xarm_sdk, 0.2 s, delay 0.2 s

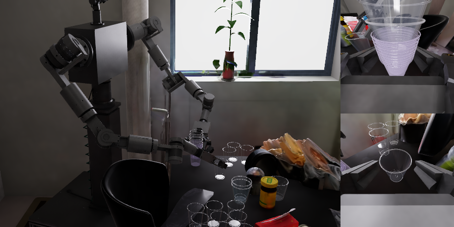R 592 -37 84, 41 71 -58, 86 -50 -1, 73. L 444 61 89, 8 -94 -34, -100 -8 -1, 67. Camera 926 -1682 949, -32 88 -34, 94 34 0
right.set_servo_cartesian([591.6, -36.9, 83.6, -179.3, -54.7, 59.3])
right.set_gripper_position(839)
left.set_servo_cartesian([444.4, 61.1, 88.8, -179.1, -70.0, -86.1])
left.set_gripper_position(764)

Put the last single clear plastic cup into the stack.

right.set_servo_cartesian([599.5, -19.7, 73.0, -179.0, -54.8, 58.9])
right.set_gripper_position(716)
left.set_servo_cartesian([444.6, 61.1, 89.1, -179.0, -69.9, -86.2])
left.set_gripper_position(755)
